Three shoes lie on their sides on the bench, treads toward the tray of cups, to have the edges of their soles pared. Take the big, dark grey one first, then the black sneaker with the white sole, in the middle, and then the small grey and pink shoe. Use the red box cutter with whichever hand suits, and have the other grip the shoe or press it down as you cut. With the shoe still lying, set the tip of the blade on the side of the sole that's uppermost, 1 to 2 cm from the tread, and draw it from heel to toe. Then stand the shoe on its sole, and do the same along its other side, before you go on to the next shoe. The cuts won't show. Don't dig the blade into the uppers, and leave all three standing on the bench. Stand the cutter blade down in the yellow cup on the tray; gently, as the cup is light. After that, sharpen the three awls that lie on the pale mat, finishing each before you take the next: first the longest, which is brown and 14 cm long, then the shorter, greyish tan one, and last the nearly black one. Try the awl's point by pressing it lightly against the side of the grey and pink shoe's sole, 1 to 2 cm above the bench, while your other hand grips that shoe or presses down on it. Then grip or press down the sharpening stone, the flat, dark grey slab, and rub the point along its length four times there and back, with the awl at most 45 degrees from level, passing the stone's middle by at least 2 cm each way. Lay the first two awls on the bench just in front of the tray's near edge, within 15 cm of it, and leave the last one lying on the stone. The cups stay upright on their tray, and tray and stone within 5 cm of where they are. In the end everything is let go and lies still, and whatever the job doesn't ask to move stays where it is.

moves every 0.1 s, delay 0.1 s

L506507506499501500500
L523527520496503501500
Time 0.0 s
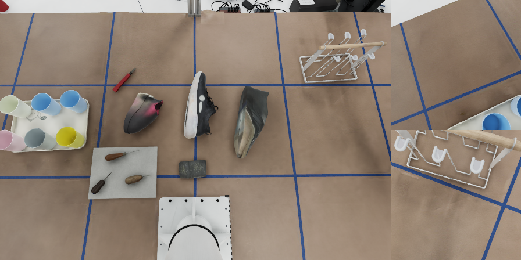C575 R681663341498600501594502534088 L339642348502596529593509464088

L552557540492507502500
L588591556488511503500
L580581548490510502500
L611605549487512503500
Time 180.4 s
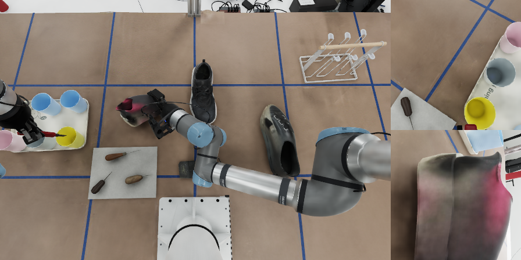C575 R460705340436549560478414546088 L389656289485598486446504584011

hold
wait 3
R504499496498500500500
R507499491497500499500
R511499486495500498500
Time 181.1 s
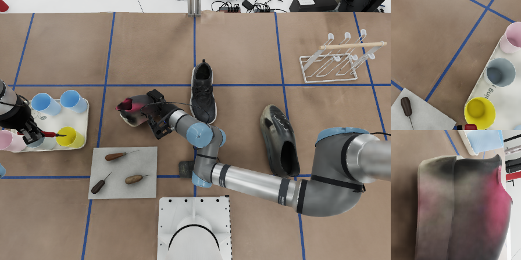C575 R460705339436549560478414546088 L389656289485598486446504584011

R513501484495500497500
R515501482494500496500
R515501481493500495500
R515502482492500494500
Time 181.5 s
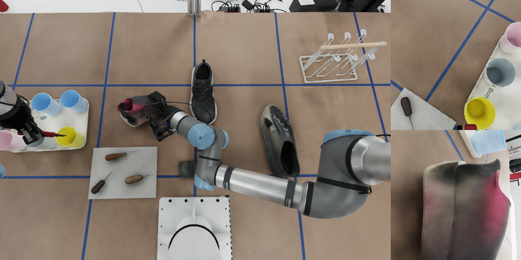C575 R462704335437553557475417550088 L389656289485598486446504584011

R515502481491500494500
R516501481490500493500
R515501482491500493500
R517495480491500493500
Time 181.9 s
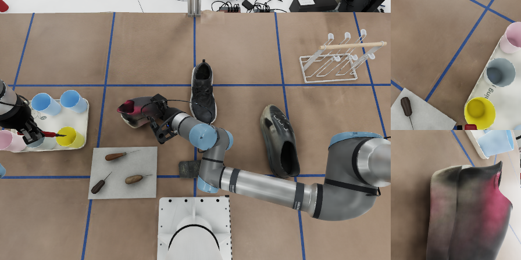C575 R465704331440559554472421555088 L389656289485598486446504584011

R518489478491500493500
R517467479493500495500
R516447480495500496500
R513433484497500498500
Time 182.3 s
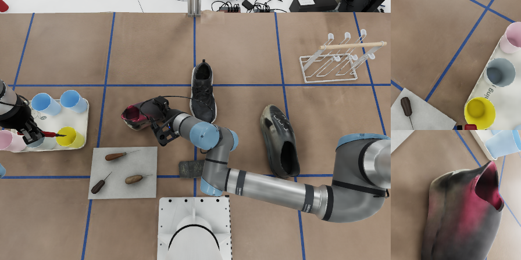C575 R469699326443566549467428561088 L389656289485598486446504584011

R511424488
R509425493502494496460
R507429497506489492460
R506448499519474482460
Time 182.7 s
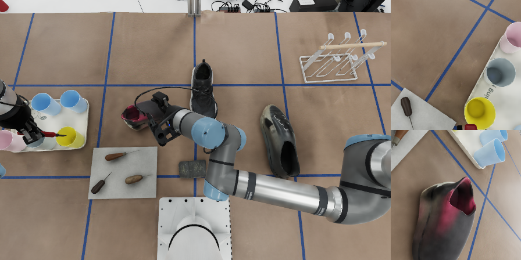C575 R470681323444568547464428560088 L389656289485598486446504584011

R505466500531460472490
R504482501541449465460
R503492501548442460460
R503497502551438457460
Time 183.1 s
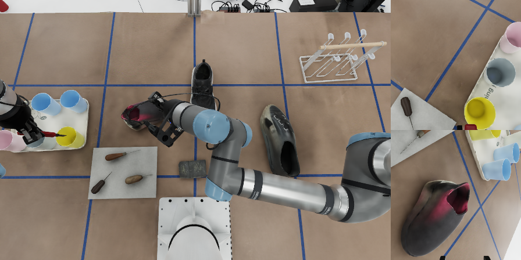C575 R471673322443568546433429523048 L389656289485598486446504584011

R503499502553436456460
R503500502555434455460
R503501502556432453474
R503495502545446463488
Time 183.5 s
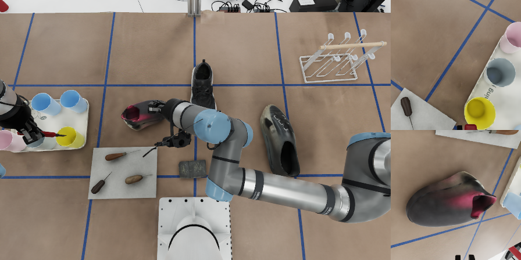C575 R471673322443568546418453469011 L389656289485598486446504584011

R502489502533460472492
R503490502522474482500
R502492502512486490500
R502495502506493495500
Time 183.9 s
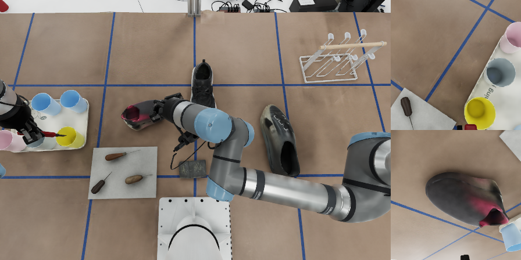C575 R471671322444568546430489430000 L389656289485598486446504584011

R502497502503497498500
R502499502
R502499502
R502500501
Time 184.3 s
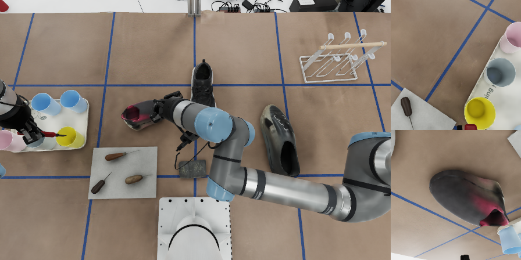C575 R471670322443568546431492428000 L389656289485598486446504584011

R502500501
hold
hold
hold
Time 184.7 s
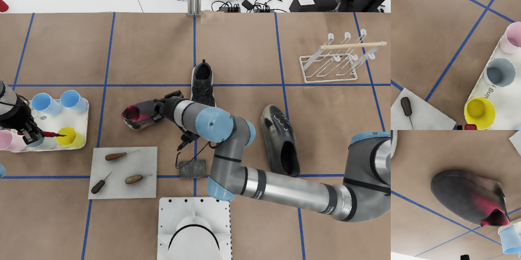C575 R471670322443568547431493428000 L389656289485598486446504584011

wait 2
R493506501500498498500
R479521504500492495500
R461539509501484491500
R447552512501478488500
R443556513502475487500
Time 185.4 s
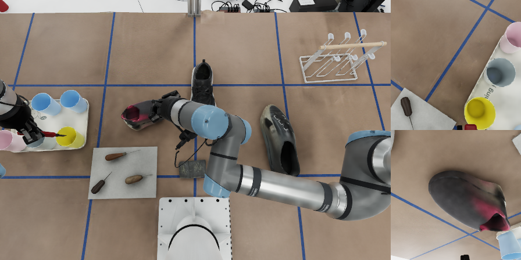C575 R466676324443571542437496423000 L389656289485598486446504584011

R450547511502478489500
R465533508501484492500
R478519505501490495500
R488510503500494498500
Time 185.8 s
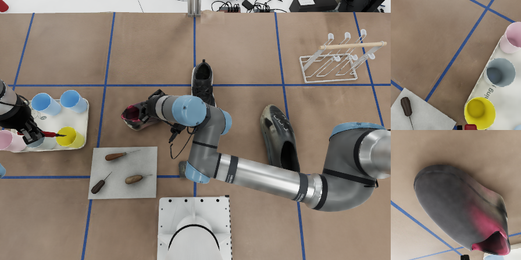C575 R456686326443575534450502414000 L389656289485598486446504584011

R493505501500497499500
R496502501
R497501500
hold
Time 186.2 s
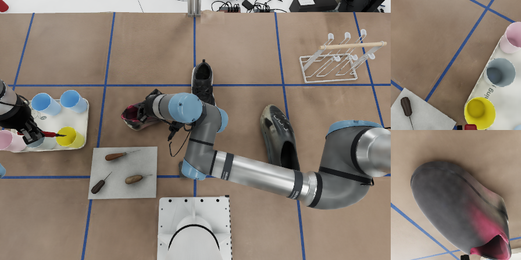C575 R454688326443576533453502412000 L389656289485598486446504584011

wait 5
R501502500
R501504500
R501506500
R501508500
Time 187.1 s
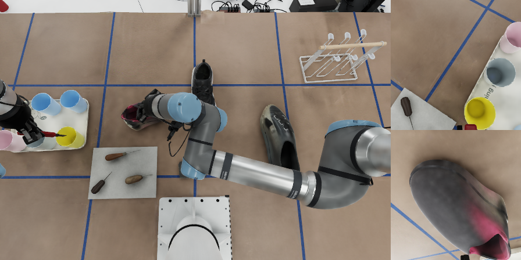C575 R453688327443575532453502412000 L389656289485598486446504584011

R501509500
R501509499
R501508499
R500508498
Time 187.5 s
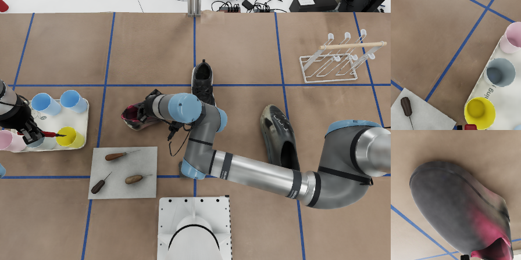C575 R454690327443575532453502412000 L389656289485598486446504584011

R500507498
R500506498
R500506498
R500505499
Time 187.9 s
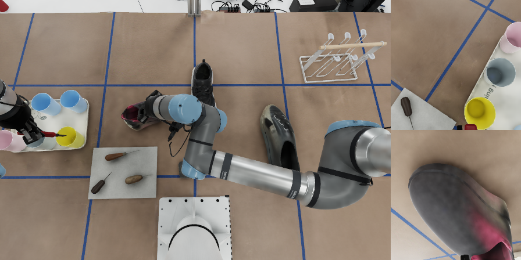C575 R454691327443576532453502412000 L389656289485598486446504584011

R500505499
R500505499
R500504499
R500504499
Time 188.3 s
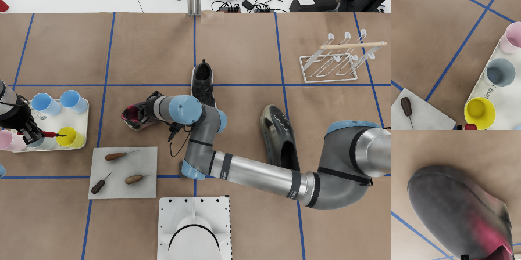C575 R454692327443576532453502412000 L389656289485598486446504584011

R500503499
R501503499
R501504498
R501504498
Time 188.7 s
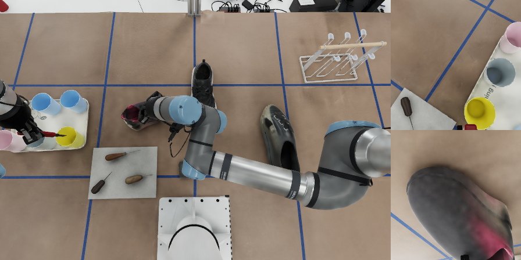C575 R454693327443576532453502412000 L389656289485598486446504584011

R501504498
R501504498
R501504498
R502504498
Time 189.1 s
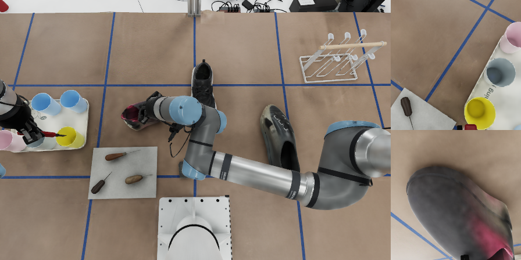C575 R454693327443575533453502412000 L389656290485598486446504584011

R502504498
R502504498
R502504498
R502504498
R502504498 L500502501
R502504498 L500508504498501500490
R502504498 L501518510495502501490
R502504498 L502529516491504502490
R502504498 L504540524488505502490
R502504498 L505549530484506503490
R502504498 L508555535481506502490
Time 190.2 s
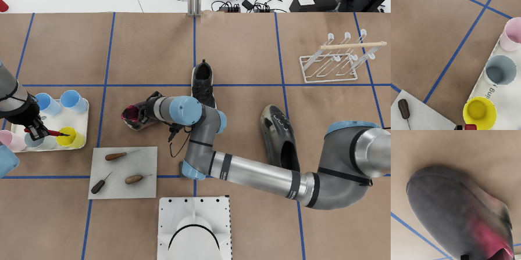C575 R454693327443575533453502412000 L390662293483596480448508585011

R502504498 L511559539479506502490
R502504498 L515560543477506500490
R502504498 L520559545475506499490
R502504498 L524556546474506498490
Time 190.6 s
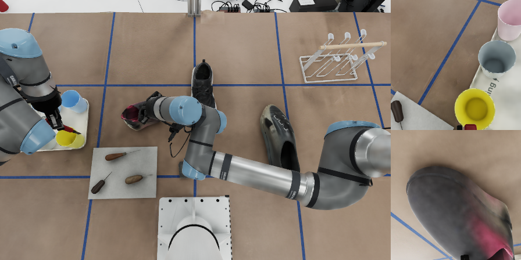C575 R454693327443575533453502412000 L392676302480591465452522585011

R502504498 L529550546474505496490
R502504498 L533544545474503495490
R502504498 L536537543475502493490
R502504498 L538530540477500492490
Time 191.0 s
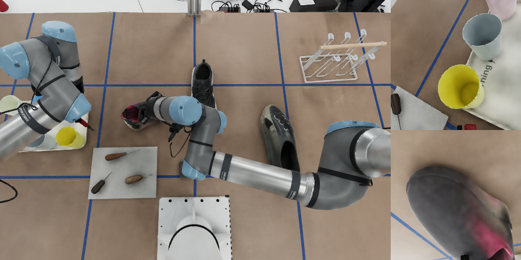C575 R454693327443575533453502412000 L398689313480582447457541580011

R502504498 L540522537478499492490
R502504498 L540516534481499491490
R502504498 L538510530483498491490
R502504498 L536506526485498492490
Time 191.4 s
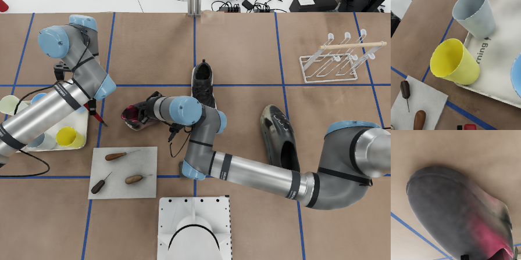C575 R454693327443575533453502412000 L407696322485572432460558571011

R502504498 L531503522488497493490
R502504498 L526500517490497494490
R502504498 L519499512493498495490
R502504498 L513499508496499497490
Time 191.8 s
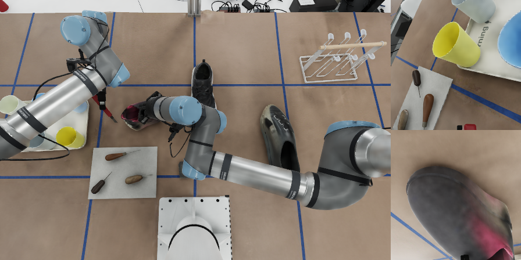C575 R454693327443575533453502412000 L415697328491564424463569562011

R502504498 L508499505
R502504498 L504499503
R502504498 L502499502
R502504498 L501499501
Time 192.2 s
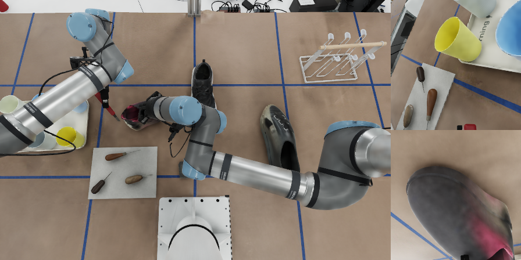C575 R454693327443575533453502412000 L417697329492563423464571561011

R502504498
R502504498
R502504498
R502504498
R502504498
R502504498 L505503500
R502504498 L510506499500501500490
R502504498 L510507499
R502504498 L514506502
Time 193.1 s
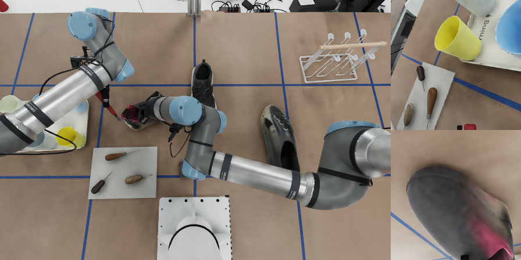C575 R454693327443575533453502412000 L418697329492563423464570561011

R502504498 L516505505
R502504498 L518503509
R502504498 L519502511
R502504498 L517502510
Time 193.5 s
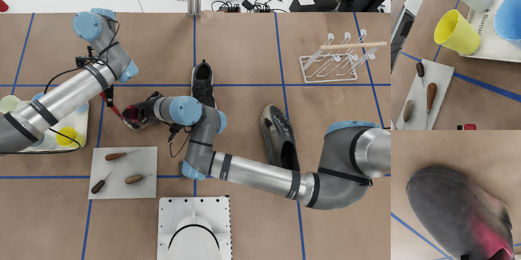C575 R454693327443575533453502412000 L422698331492563423464570561011

R502504498 L516501512500504499490
R502504498 L515501514501508498490
R502504498 L514501515501510498490
R502504498 L515501516501513497490
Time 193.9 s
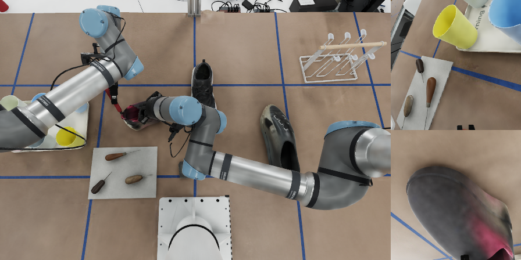C575 R454693327443575533453502412000 L425698334491563423466570562011

R502504498 L516501516501515497490
R502504498 L517501516501516497490
R502504498 L514502512501513497490
R502504498 L516502511501513497490
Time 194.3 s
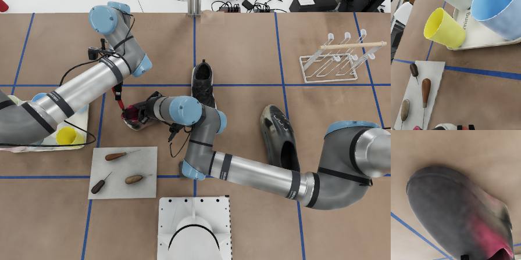C575 R454693327443575533453502412000 L429698338483565426476570567011

R502504498 L517502509501513497490
R502504498 L519502509501514497490
R502504498 L516501507501511497490
R502504498 L517501507501511497490
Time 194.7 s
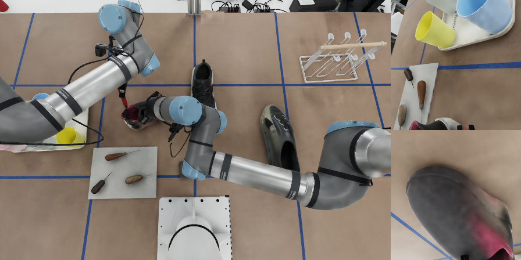C575 R454693327443575533453502412000 L432698340477566428484570569011

R502504498 L518501507501510497490
R502504498 L518502506501509497490
R502504498 L520502507501507496490
R502504498 L521502507501506495490
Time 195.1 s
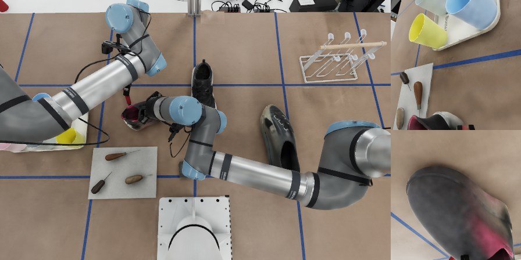C575 R454693327443575533453502412000 L436698343473567431492570571011

R502504498 L518501506500504496490
R502504498 L519501506500503495490
R502504498 L520501507500502495490
R502504498 L516501505500501496490
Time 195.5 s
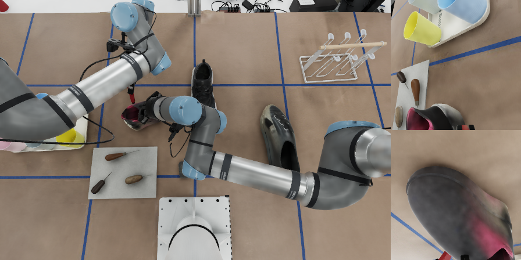C575 R454693327443575533453502412000 L440698344473568432496570572011

R502504498 L518501506500501496490
R502504498 L519501507501501495490
R502504498 L516501505501501496490
R502504498 L515501506501501496490
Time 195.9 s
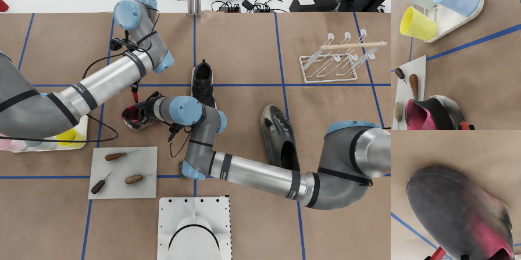C575 R454693327443575533453502412000 L445698346475570433500569572011

R502503498 L515501506501500496490
R502504498 L517501507500501495490
R502504498 L519501508501501495490
R502504498 L516501507500501496490
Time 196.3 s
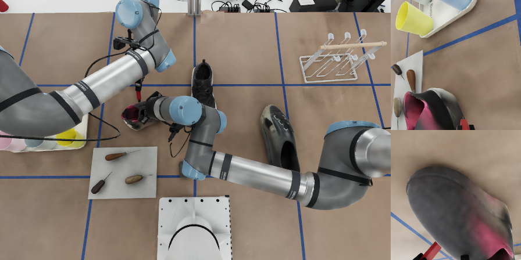C575 R454693327443575533453502412000 L448698348478571433503569572011

R502504498 L517500507501501495490
R502504498 L518500508501501495490
R502504498 L515500506501501496490
R502503498 L517499507501502495490
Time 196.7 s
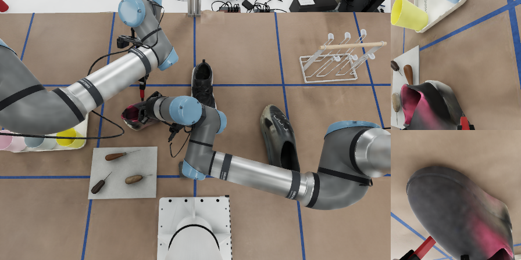C575 R454693327443575533453502412000 L452698350479572434505568573011

R502503498 L518499508501504495490
R502504498 L515500507501503496490
R502504498 L517500506501505495490
R502504498 L519500506501507495490
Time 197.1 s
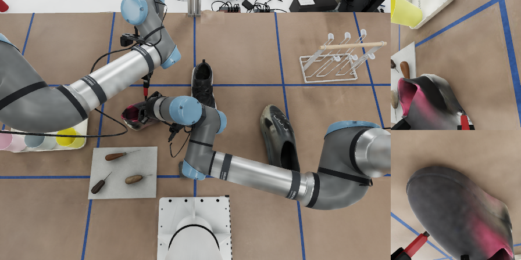C575 R454693327443575533453502412000 L455698352481574435509567573011

R502504498 L517500504501507496490
R502504498 L520500503501509495490
R502503498 L521500502501510495490
R502503498 L520501501501510496490
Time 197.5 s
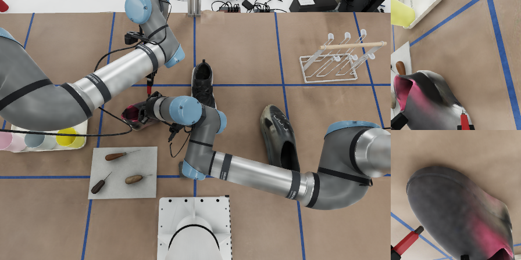C575 R454693327443575533453502412000 L460697353480575437517566573011

R502504498 L521501500501511495490
R502504498 L523500498501512495490
R502504498 L521500498501511495490
R502504498 L522500496501511494490
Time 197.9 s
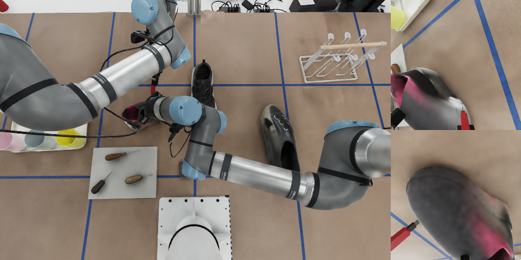C575 R454693327443575533453502412000 L465697354477577440526564572011

R502504498 L523500495501511494490
R502504498 L521500495501509494490
R502503498 L521500495501507496490
R502504498 L522500495501504497490
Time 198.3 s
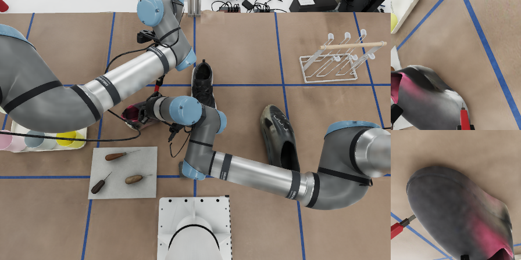C575 R454693327443575533453502412000 L469697353476578442535562570011

R502504498 L517498501
R502504498 L512495506
R502504498 L501481506
R502504498 L492467505
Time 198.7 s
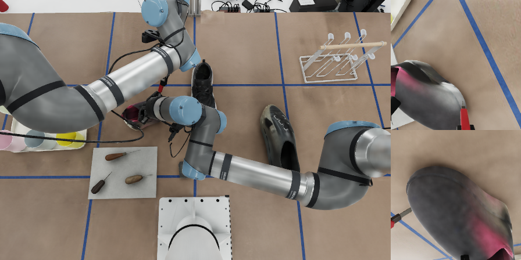C575 R454693327443575533453502412000 L473696353476579443537561570011

R502504498 L477458498505499496490
R502504498 L474463494506498495490
R502504498 L462461485511496490490
R502504498 L454459478515495486490
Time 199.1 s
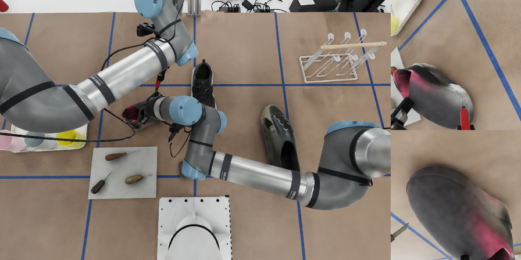C575 R454693327443575533453502412000 L470688354479581445538558572011

R502504498 L446454472519493482490
R502504498 L440450468522492480490
R502504498 L452460473517494484490
R502503498 L451458472518494483490
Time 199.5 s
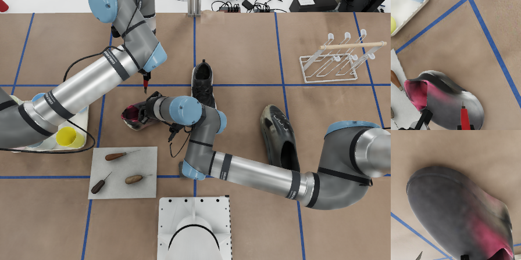C575 R454693327443575533453502412000 L458678349493590457541542581011

R502504498 L450457472519494483490
R502504498 L445453470521493481490
R502504498 L456462476519516479490
R502504498 L469473482516540478490
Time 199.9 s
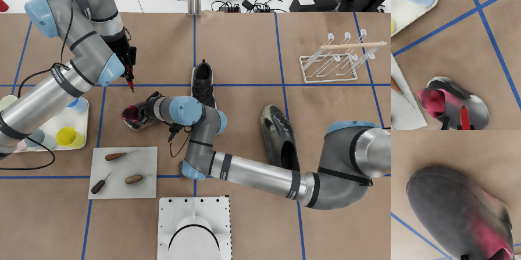C575 R454693327443575533453502412000 L445667342510596475542519589011

R502503498 L483484488515563479490
R502504498 L491492494514578480490
R502504498 L496497497514586480490
R502504498 L498499498515590481490
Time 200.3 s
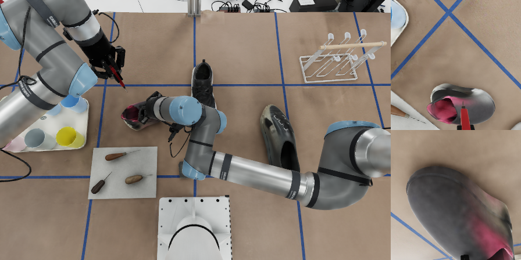C575 R454693327443575533453502412000 L441662339515597480582499557011

R502503498 L499500499515592480490
R502504498 L499500499515595480490
R502504498 L499500499516597480490
R502504498 L499500499516600480490
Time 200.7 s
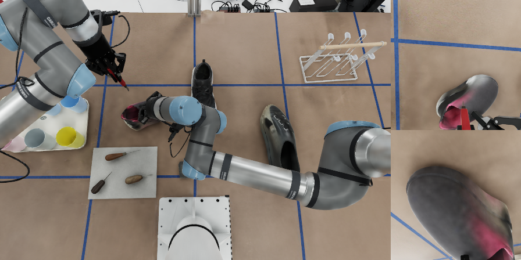C575 R454693327443575533453502412000 L440662339516597480598482491011

R502504498 L499501500517602479490
R502504498 L499501500517605479490
R502504498 L499495500514585483490
R502504498 L499489499510565487490
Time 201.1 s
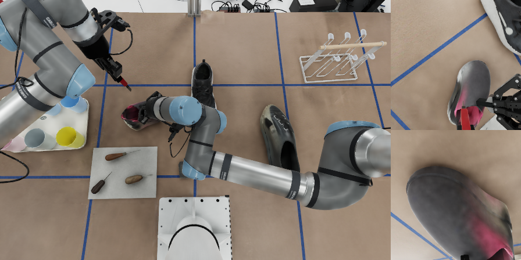C575 R454693327443575533453502412000 L440662339516597480566475429011

R502504498 L499489499507546491490
R502504498 L500491499504528494490
R502503498 L500494500502515497490
R502503498 L500497500501507498490
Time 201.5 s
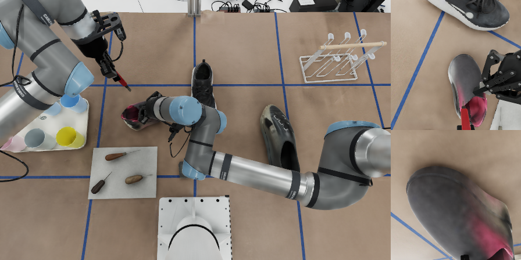C575 R454693327443575533453502412000 L440660339516597480535476410011

R502503498 L500498500501503499490
R502504498
R502504498
R502504498
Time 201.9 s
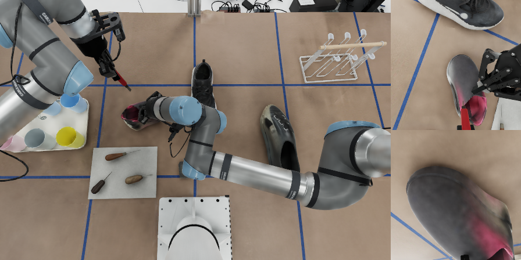C575 R454693327443575533453502412000 L440659339516597480531476408011

R502504498
R502504498
R502504498
R502504498
R502503498
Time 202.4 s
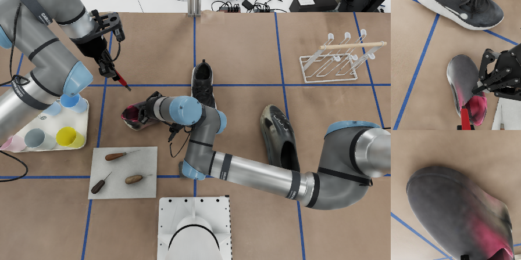C575 R454693327443575533453502412000 L440659339516597481531476408011

R502504498
R502504498
R502503498 L495503499
R502504498 L480510497501504499490
R502504498 L458520492503507497490
R502504498 L432528485506512495490
R502503498 L407534474508516493490
